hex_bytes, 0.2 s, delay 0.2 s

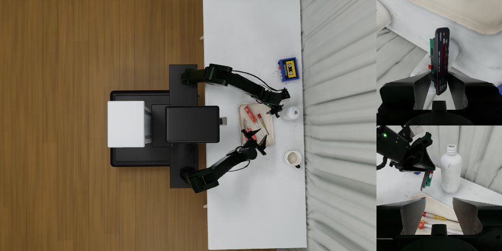R 398 1846 6, 67 40 63, 67 5 -74, 43. L 493 1884 135, 64 71 -28, -18 49 85, 26. Camera 2009, 1 100 2, 100 -1 0

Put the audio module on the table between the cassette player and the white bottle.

80380479A80080080078371892187377E8BD8B5D4C
